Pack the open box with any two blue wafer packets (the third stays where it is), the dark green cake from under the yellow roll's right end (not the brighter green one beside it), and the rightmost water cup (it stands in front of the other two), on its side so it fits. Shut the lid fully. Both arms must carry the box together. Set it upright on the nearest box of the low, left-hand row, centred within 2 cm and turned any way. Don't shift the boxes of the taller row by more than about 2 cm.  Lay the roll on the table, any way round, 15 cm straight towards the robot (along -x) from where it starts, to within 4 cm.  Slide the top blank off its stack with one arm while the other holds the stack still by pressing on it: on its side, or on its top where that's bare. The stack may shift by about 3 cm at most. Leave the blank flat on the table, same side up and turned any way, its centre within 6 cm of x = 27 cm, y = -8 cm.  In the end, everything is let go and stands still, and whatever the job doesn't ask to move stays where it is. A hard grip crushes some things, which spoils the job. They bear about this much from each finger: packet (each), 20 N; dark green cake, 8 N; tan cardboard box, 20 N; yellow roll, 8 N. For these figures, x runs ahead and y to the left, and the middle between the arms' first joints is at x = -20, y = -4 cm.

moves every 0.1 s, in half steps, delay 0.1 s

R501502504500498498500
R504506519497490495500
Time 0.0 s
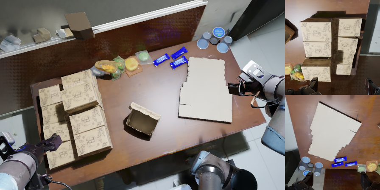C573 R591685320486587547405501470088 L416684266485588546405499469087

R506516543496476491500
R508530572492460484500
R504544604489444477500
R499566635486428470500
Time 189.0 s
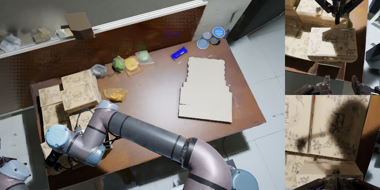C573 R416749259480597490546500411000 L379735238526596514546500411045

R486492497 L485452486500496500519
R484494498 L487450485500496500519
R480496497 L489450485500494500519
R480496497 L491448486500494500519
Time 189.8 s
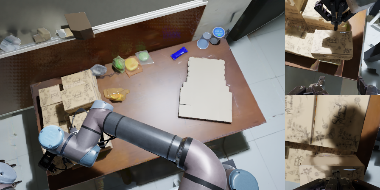C573 R412747258480597489546500411000 L376724235526596514549500413064

R477500495 L499452485500492500500
R475502494 L501450486500492500500
R473502494 L503450486500490500500
R473504494 L504448484500490500500
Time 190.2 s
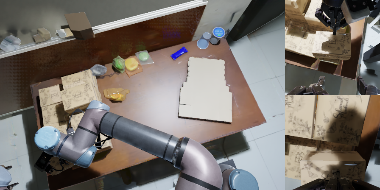C573 R409747257480597489546500411000 L376719234526596515551500414064

R473504494 L506448485500490500500
R473504494 L506448485500490500500
R479504495 L505460489500492500500
R477504495 L505460489500492500500
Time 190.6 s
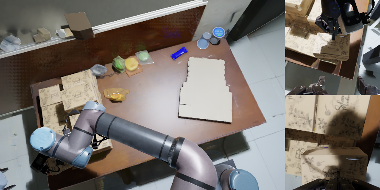C573 R405747256480597489546500411000 L377713232525596516554500416064

R475508492 L505460489500492500500
R473510492 L505456487500492500500
R470510489 L508452485500490500500
R470512489 L508450485500490500500
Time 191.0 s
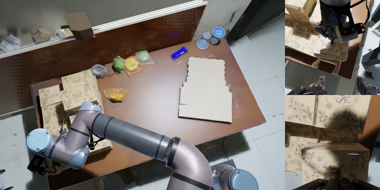C573 R402747255480597489546500411000 L377708231524596516557500418064

R468512488 L508450485500490500500
R468512488 L508450485500490500500
R475510492 L507458487500492500500
R483508494 L507458487500492500500
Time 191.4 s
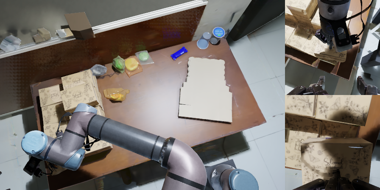C573 R398749254480597489546500411000 L378703230524596517560499420064

R490506498 L507458487500490500500
R496504499 L507456487500490500500
L507452487502490500500
L508450485502490500500
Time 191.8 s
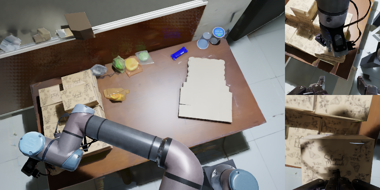C573 R396749253480597489546500411000 L379698228523596518563499422064

L508450485501490502500
L508452485500490502500
L507460487500492500500
L505462489500492500500
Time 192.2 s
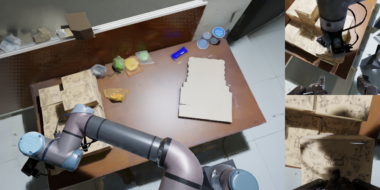C573 R396749253480597489546500411000 L380693227522596519566500425064

L505464489500492500500
L505466489500492500500
L504468491500494500500
L504470491500494500500
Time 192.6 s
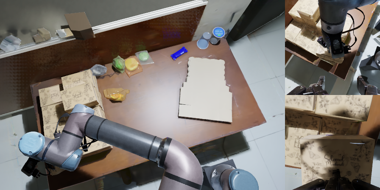C573 R396749253480597490546500411000 L380689226522596520568500427064

L504472491
L504474491500494500500
L504478493
L504480493
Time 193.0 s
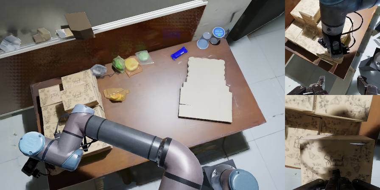C573 R397750253480597489546500411000 L381686225521596520570500428064

L504482493
L503482495500496500500
L503484495
L503484495
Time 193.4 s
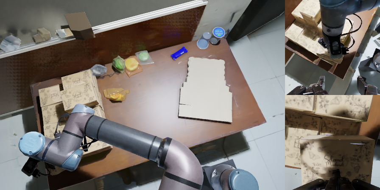C573 R397749253480597489546500411000 L381684225521596520571500429064

L503486495
L501488494
L501488494
L501488494500498500500
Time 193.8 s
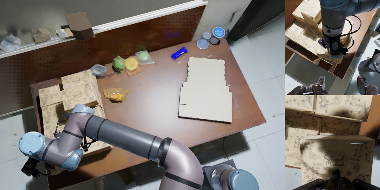C573 R397749253480597490546500411000 L381682224521596521571500430064

L501488496
L503490497
L503490497500496500500
L503490497
